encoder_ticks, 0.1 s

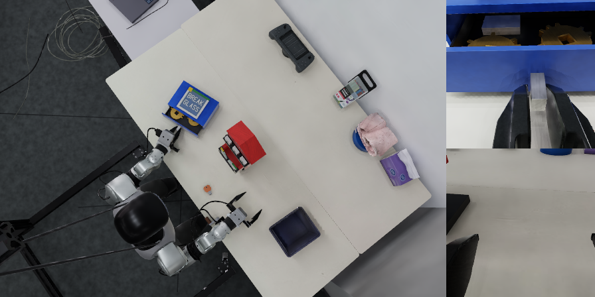R joints 2 -6 -2 -23 4 21 6, 320 -160 70, 98 9 -19, 10 -100 1, 82. L joints 12 7 7 -28 -13 27 17, 262 247 32, 87 32 -36, 34 -94 0, 10. Camera 229 -99 1504, 9 12 -99, 80 -60 0
2072,1983,2027,1783,2095,2289,2112,82,2185,2123,2124,1729,1901,2352,2238,10

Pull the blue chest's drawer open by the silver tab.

2072,1983,2027,1783,2095,2289,2112,82,2276,2099,2083,1675,1927,2312,2246,0
